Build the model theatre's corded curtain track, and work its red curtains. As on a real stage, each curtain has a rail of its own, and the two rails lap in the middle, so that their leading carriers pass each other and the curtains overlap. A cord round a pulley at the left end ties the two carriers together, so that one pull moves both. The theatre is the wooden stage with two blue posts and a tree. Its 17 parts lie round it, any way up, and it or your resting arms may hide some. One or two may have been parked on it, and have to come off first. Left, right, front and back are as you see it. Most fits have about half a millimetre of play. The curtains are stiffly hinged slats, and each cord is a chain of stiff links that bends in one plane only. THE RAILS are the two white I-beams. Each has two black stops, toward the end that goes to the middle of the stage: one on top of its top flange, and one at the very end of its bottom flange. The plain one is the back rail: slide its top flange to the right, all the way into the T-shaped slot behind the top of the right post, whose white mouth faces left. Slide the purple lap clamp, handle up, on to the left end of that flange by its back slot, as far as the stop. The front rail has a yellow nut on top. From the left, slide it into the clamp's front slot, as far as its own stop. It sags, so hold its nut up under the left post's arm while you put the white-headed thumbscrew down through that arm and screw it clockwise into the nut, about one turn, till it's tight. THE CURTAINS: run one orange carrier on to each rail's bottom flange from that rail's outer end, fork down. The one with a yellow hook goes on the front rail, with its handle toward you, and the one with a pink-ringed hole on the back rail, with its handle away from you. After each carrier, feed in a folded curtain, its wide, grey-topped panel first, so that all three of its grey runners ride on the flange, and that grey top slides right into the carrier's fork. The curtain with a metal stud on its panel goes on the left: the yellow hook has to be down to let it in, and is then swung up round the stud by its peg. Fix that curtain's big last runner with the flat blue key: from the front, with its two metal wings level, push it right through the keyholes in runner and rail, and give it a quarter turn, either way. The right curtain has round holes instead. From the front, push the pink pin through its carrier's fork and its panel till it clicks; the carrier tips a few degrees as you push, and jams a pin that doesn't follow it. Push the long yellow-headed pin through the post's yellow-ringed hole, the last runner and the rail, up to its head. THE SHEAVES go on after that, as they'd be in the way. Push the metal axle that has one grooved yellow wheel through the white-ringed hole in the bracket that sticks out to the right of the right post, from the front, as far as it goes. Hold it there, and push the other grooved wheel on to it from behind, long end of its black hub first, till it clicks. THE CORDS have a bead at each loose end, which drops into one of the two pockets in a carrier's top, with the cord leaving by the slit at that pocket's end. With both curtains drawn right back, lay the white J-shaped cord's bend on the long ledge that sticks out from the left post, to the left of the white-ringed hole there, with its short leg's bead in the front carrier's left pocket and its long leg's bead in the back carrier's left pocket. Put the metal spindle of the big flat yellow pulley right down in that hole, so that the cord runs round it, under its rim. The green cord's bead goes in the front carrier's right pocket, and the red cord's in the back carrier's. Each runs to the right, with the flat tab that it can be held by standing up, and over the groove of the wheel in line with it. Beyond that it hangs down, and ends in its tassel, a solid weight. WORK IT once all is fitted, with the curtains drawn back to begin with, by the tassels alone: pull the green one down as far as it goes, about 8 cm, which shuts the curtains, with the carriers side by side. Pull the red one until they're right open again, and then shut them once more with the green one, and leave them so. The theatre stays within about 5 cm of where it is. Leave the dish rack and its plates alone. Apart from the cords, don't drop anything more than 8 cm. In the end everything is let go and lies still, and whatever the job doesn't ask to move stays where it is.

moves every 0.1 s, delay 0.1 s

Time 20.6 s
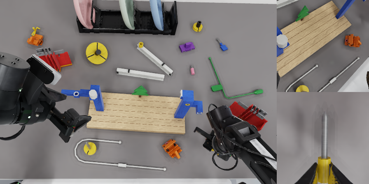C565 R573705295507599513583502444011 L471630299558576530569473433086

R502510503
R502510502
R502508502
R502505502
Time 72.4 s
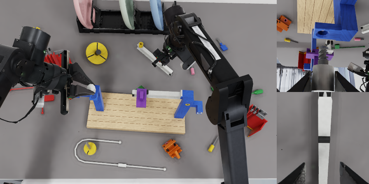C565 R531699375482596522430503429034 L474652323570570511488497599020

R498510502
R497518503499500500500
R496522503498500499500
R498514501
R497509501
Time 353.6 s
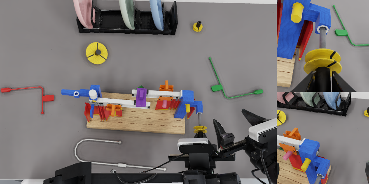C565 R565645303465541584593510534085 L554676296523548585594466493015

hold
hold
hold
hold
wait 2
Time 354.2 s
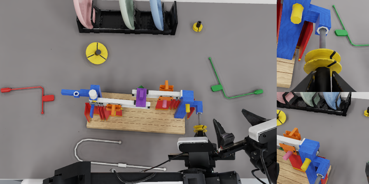C565 R565645303465541584593510534085 L553676296524548585594466493015

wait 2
L500499504
L501499508
L501499506
L501499506
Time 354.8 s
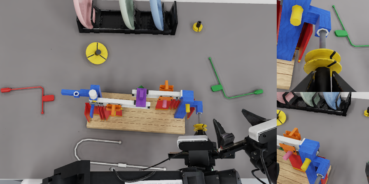C565 R565645303465541584593510534085 L554676298524548584594466493015

L500499507
L500499506
L501499506501500501490
L500499508
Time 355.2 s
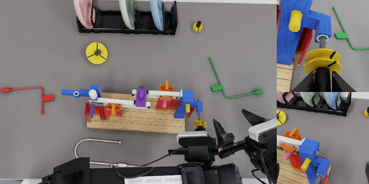C565 R565645303465541584593510534085 L554676300524548584594466493015

L500498508
L501498505
L501499502
hold
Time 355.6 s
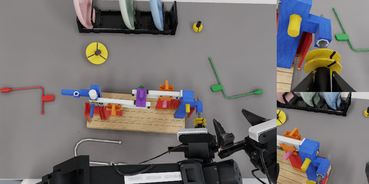C565 R565645303465541584593510534085 L554676302524549584594466493015

hold
L500499501
L500498501
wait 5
L500499505
L500499505
L501499503
L501499502
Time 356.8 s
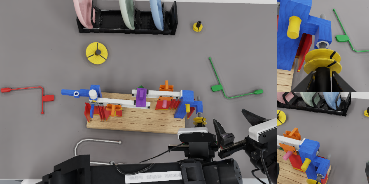C565 R565645303465541584593510534085 L554676303523548585594467493015

hold
L501498501
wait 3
R507494504501504499500
R515488507501508499500
R520484509502510498500
R520485509502510498500
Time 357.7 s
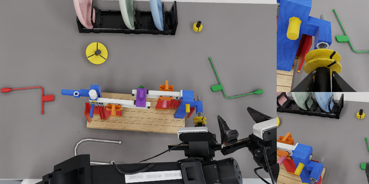C565 R568642304471540587596509528085 L554676303523548585594467493015

R522483509502510498500
R527479510502512497500
R528478513502511497500
R527479516501509497500
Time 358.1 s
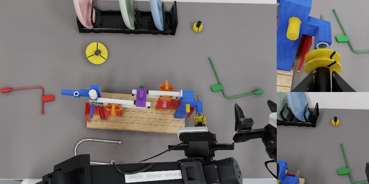C565 R578635308486539591599506513085 L554676303523548585594467493015

R525480516501508497500
R521481522501504497500
R519483528
R517485531500499498500
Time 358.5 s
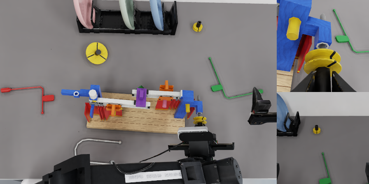C565 R587627315495539592600503504085 L554676303523548585594467493015

R513489533499496498495
R509491535499494497495
R508494538499493498500
R505496524500496498500
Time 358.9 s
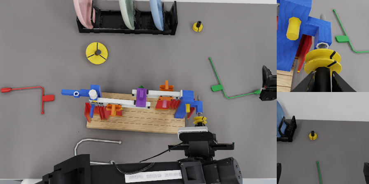C565 R592624328492541591600501508081 L554676303523548585594467493015

R503499524500495499500 L500500501500500497490
R504500530499494499500 L500500502500500494490
R506502539499493499500 L500501502500500491490
R503503525499496499500 L499501501500500494490
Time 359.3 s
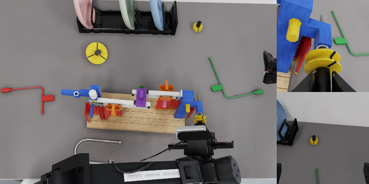C565 R594624339487543589599501514081 L554676304525546585592462493015

R502503524500495498495 L500500501499501495490
R502503530500494498495 L500500502499501493490
R504508539499493499500 L500501501499501492490
R502508525499496500500 L500500501499501494490
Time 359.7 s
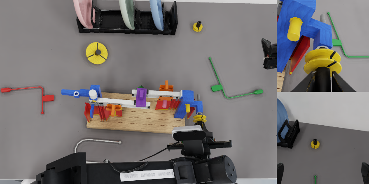C565 R596626350481545588598500521077 L554676304529544585589454493015

R501507523501496499500 L500500501499501494490
R500508530501494499500 L500500501499501493490
R502515538499493499500 L501500502499501492490
R500511524499496499500 L501500501499501494490
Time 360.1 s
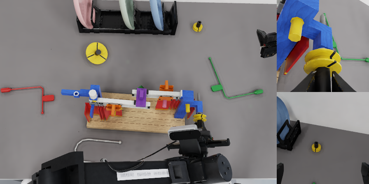C565 R596630361476546586596500527077 L554676305533542585585447493015

R499510522500496499494 L501500501499501494490
R500513528501495499494 L500500501499501492490
R500521535499494499500 L500500501499501491490
R499515523499496500500 L501500501499501494490
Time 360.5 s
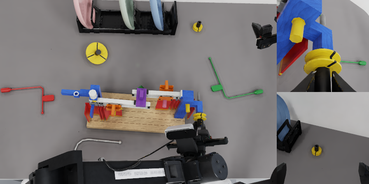C565 R596635371472547584595499532071 L553676306536539585580440493015

R498513522500495499500 L501500501499501493490
R497516527501494499500 L500500501498501492490
R498526532499494500500 L501500502498501490490
R498519521499496500500 L501500502499501493490
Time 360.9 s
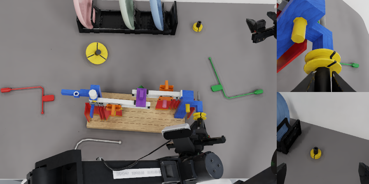C565 R596642380467548582593499538071 L553676306539536585575434494015

R496517520500496500500 L501500500499501497490
R495520524501495499500
R495530529499494499500
R497522519498496500500
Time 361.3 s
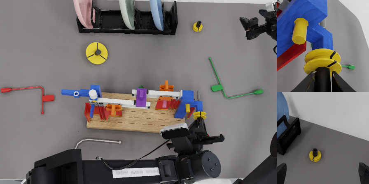C565 R595649388464548580591499542071 L553676307540535585572431494015

R496520517500496500494
R494524521500495500494
R493534526499494500500
R495525516499496500500
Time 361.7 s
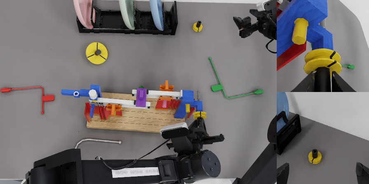C565 R594657396460549577588499547066 L553676307541535584572431494015

R494523515500496500500
R492526519501495500500
R491537522499494500500
R494528514498496500500
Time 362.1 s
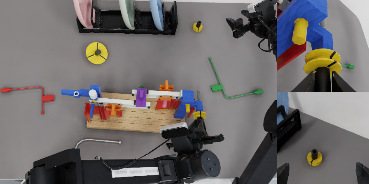C565 R592667402456550575586499551066 L553676307541535584572431494015

R493525512499496500495
R491529515500495500495
R490540517499494500500
R493531511498496501500
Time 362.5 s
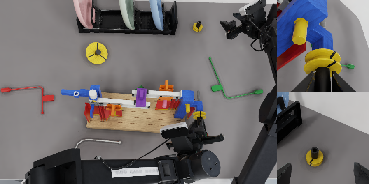C565 R590676407453550572583498555062 L553676307541535584572431494015

R492527510499496500500
R489529512501495500500
R489538512499495500500
R491532508498496501500
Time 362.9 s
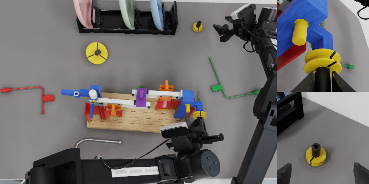C565 R587686412449551570580498559061 L553676307541535584572431494015

R492524506499497501500
R493521505500497500500
R493523505500497500500
R493523503499497501500
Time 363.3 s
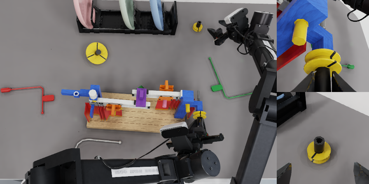C565 R584694414447551568579499562061 L553676307541535584572431494015

R494518503
R495515503
R495514502499498500500
R495515502
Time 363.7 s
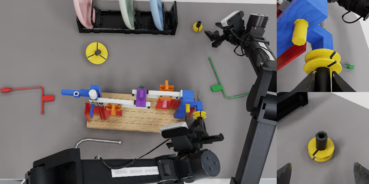C565 R583698415446551567577499563061 L553676307541535584572431494015

R496516501
R495517500498498501500
R496514500
R497511500
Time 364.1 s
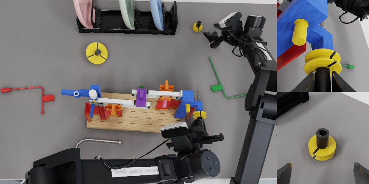C565 R582701416445551566577499564061 L553676307541535584572431494015

R497508500
R497508499
R497509499
R497510499
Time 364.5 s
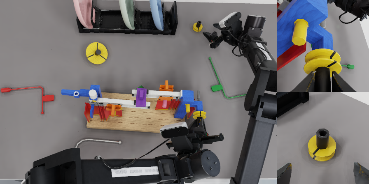C565 R582701416445551566576499564061 L553676307541535584572431494015

R498507499
R499503500
hold
hold
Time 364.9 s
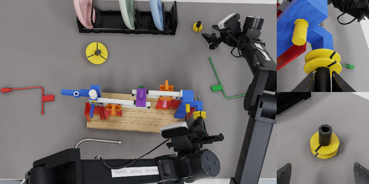C565 R581703416444551565576500565061 L553676307541535584572431494015

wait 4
R494505508 L500500501
R489508515501499501500 L500500502
R490511516 L500500502
R490510513 L500500502
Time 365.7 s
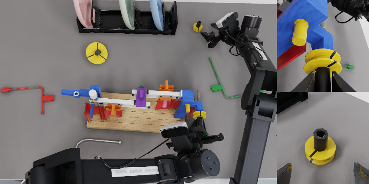C565 R580705419444550565575499566061 L553676307541535584572431494015

R493507510
R495505509 L501500501
R498505507 L501500502
R501504504 L501500502
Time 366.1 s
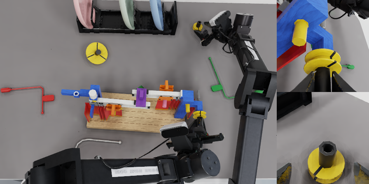C565 R575707423442550565574499567061 L553676307541535584572431494015

R500503504
R499503505
R497505505
R497506505
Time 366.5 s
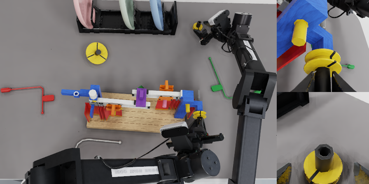C565 R575708425443550565575499567061 L553676307541535584572431494015

R499504504
R501502502
R502501501
R502501501
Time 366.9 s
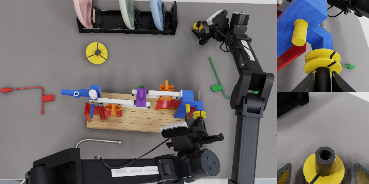C565 R573709426442550565574499567061 L553676307541535584572431494015

R502501501
R502501501
R502501500
hold
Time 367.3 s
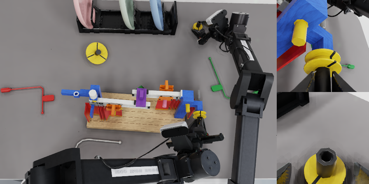C565 R573709426443550565575499566061 L553676307541535584572431494015

hold
R501501500501500500460
R501500500501500500460
R500499500500500500460
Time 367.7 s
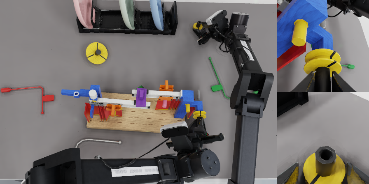C565 R574710426443550565575499566043 L553676307541535584572431494015

R500498500500500500463
R500499500500500500463
R500499500500500500463
hold
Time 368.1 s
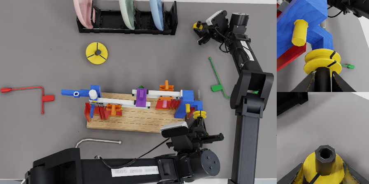C565 R574710426443550565575499566038 L553676308541535584572431494015

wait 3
R500488500
R500476500
R500468501
R500465501
R500480500
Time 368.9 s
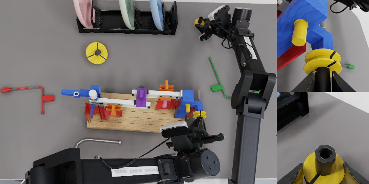C565 R574702426443551565575500566038 L553676308541535584572431494015

R500494499
hold
hold
hold
